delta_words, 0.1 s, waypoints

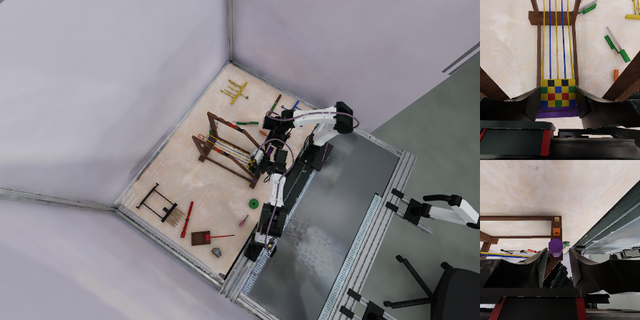R 173 1183 395, -14 94 -32, 89 -2 -46, 47. L 76 1182 328, -73 52 44, 50 -2 86, 72. Camera 1298, 1 96 28, 100 -1 0

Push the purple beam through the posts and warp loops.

R right 4 down 7 away 15 tipaway 4 cw 1 tipright 1 open 1 L right 0 tipaway 0 close 41
